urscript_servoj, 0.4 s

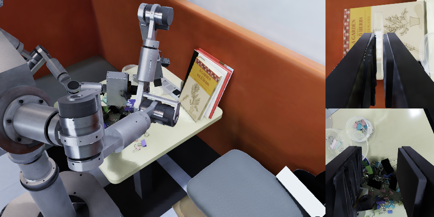R joints 166 -97 -80 -81 4 137 59, 430 -135 262, 20 7 -98, -50 -85 -17, 30. L joints 51 95 -18 -75 56 52 -14, 438 -52 148, 79 -59 -13, -12 5 -99, 6. Camera -107 -822 939, 46 56 -69, 77 -64 -1
servoj([2.8915, -1.6973, -1.3915, -1.4079, 0.0750, 2.3890, 1.0236]) # right
rq_move(150) # right
servoj([0.8986, 1.6528, -0.3194, -1.3123, 0.9842, 0.9095, -0.2440]) # left
rq_move(235) # left

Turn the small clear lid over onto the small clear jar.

servoj([2.8867, -1.6991, -1.3982, -1.4055, 0.0739, 2.3865, 1.0248]) # right
servoj([0.9031, 1.6610, -0.3344, -1.3033, 0.9820, 0.9029, -0.3669]) # left
rq_move(255) # left
